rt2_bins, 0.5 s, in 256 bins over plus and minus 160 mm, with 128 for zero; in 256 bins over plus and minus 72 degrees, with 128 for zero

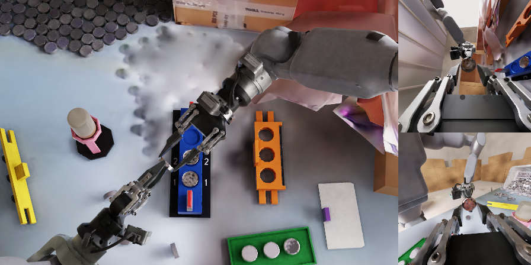R 354 52 218, -55 82 -16, 83 56 4, 37. L 344 70 216, 55 -82 16, 12 -11 -99, 43. Camera 118 44 1002, 34 -7 -94, -20 -98 0

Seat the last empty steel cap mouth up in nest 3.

0 128 128 128 128 128 128 102 128 128 128 128 128 128 255
